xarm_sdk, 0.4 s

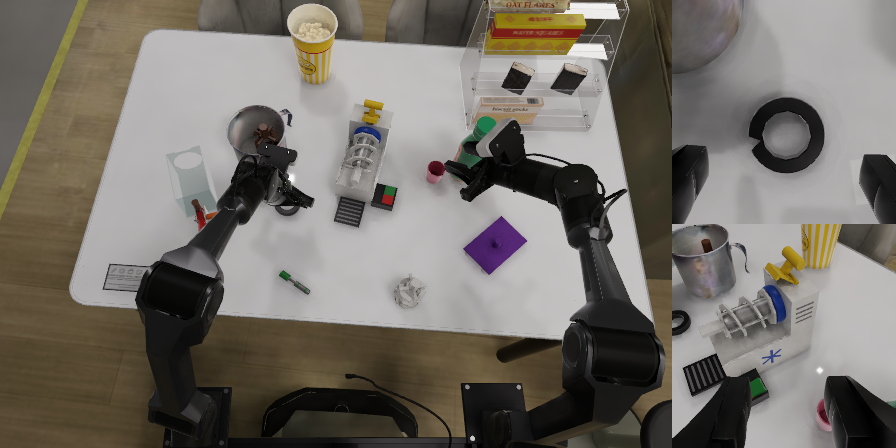R 461 -176 241, 55 65 -53, 76 -65 0, 38. L 444 173 73, 34 -9 -94, -26 -97 0, 81. Camera 13 40 978, 38 1 -92, 6 -100 1
right.set_servo_cartesian([461.5, -175.6, 241.3, 179.8, -58.0, 49.9])
right.set_gripper_position(362)
left.set_servo_cartesian([443.7, 172.9, 73.3, -179.9, -20.3, -14.9])
left.set_gripper_position(772)

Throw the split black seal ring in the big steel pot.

right.set_servo_cartesian([461.3, -175.5, 241.5, 179.7, -58.0, 50.0])
right.set_gripper_position(365)
left.set_servo_cartesian([453.4, 167.0, 39.2, -179.8, -20.8, -14.9])
left.set_gripper_position(778)
